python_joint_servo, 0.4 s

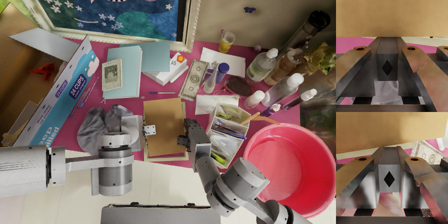R joints 131 -88 -128 -75 2 71 -34, 535 -104 58, 63 12 -76, 77 0 64, 0. L joints 16 92 12 -58 -68 61 -5, 511 51 58, 24 -2 -97, -96 -12 -24, 0. Camera 371 -45 775, 27 1 -96, 1 -100 -1
right.servo_j([2.283, -1.527, -2.231, -1.303, 0.040, 1.234, -0.589])
right.gripper.move(0.000)
left.servo_j([0.282, 1.609, 0.213, -1.008, -1.189, 1.068, -0.084])
left.gripper.move(0.000)

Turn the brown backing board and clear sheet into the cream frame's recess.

right.servo_j([2.279, -1.555, -2.224, -1.297, -0.009, 1.256, -0.535])
left.servo_j([0.286, 1.596, 0.212, -1.018, -1.178, 1.047, -0.045])
